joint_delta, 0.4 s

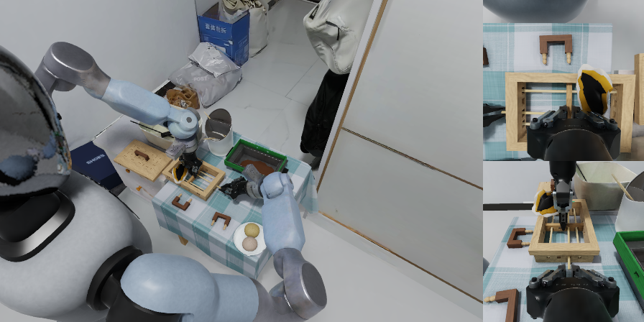R joints -21 58 -26 73 16 -11 -56, 480 17 25, 0 77 -64, 100 -1 -1, 11. L joints -36 -62 101 -86 17 -27 46, 473 144 25, 0 1 -100, 1 100 1, 10. Camera -26 -387 1001, 53 33 -78, 52 -86 0

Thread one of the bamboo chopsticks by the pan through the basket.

R498488504494503520494499 L500500500500500500500490
